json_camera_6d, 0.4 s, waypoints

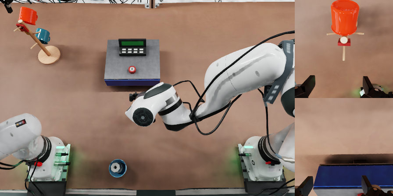R -10 -19 975, 2 -23 97, -100 0 2, 89. L -625 -369 820, -7 60 80, 99 17 -3, 89. Camera 1033, -1 -36 -93
{"right": {"position": [-0.010, -0.019, 0.975], "rotation": [0.001, 0.974, 0.226, -1.000, -0.003, 0.020], "gripper": 0.089}, "left": {"position": [-0.625, -0.369, 0.820], "rotation": [0.153, -0.782, 0.604, 0.986, 0.166, -0.035], "gripper": 0.089}}

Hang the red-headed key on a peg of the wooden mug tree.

{"right": {"position": [-0.010, -0.019, 0.975], "rotation": [0.002, 0.974, 0.226, -1.000, -0.003, 0.020], "gripper": 0.089}, "left": {"position": [-0.621, -0.369, 0.820], "rotation": [0.153, -0.784, 0.602, 0.988, 0.144, -0.063], "gripper": 0.089}}
